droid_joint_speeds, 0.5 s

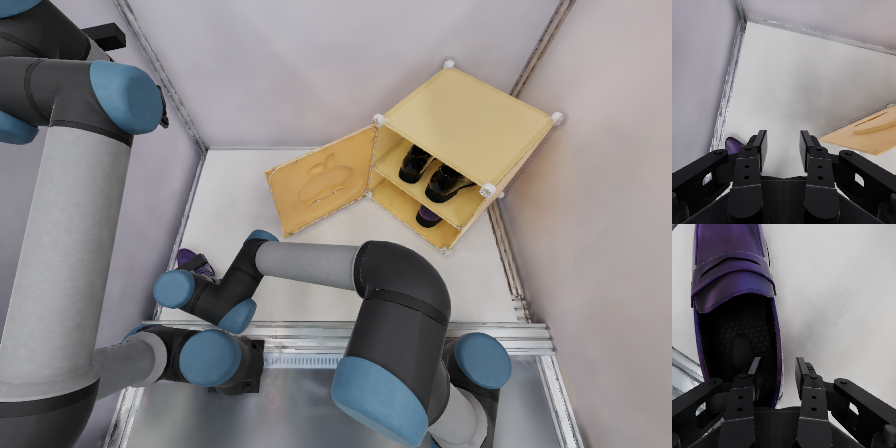R joints -112 -59 92 -133 -104 31, 187 359 101, 28 6 -96, 57 -81 11, 30. L joints -186 -109 86 -86 -90 -17, 411 396 527, 32 -3 -95, 17 -98 9, 30. Camera -79 8 960, 50 2 -87, 1 -100 -2

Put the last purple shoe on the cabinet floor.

[0.00, 0.00, -0.01, 0.01, -0.01, 0.00, 1.00, 0.00, 0.00, 0.00, 0.00, 0.00, 0.00, 0.65]
